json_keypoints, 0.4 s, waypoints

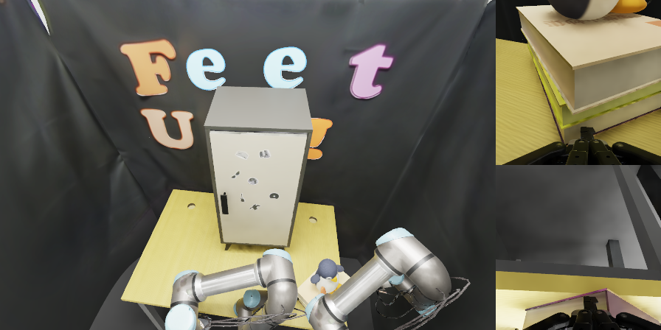R 379 -444 27, -9 78 -62, -99 -12 -1, 0. L 277 -160 25, 30 -76 -58, -93 -37 0, 0. Camera -285 6 1500, 72 11 -68, 15 -99 -1
{"right": {"points": [389.7, -537.3, 101.0, 389.1, -442.5, 26.8, 369.3, -444.8, 26.7]}, "left": {"points": [241.5, -69.1, 93.9, 268.1, -163.9, 24.5, 286.7, -156.5, 24.5]}}

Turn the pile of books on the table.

{"right": {"points": [364.1, -544.3, 100.9, 374.2, -449.9, 26.8, 353.8, -450.0, 26.7]}, "left": {"points": [264.3, -64.5, 93.8, 285.6, -160.7, 24.5, 304.7, -154.3, 24.5]}}
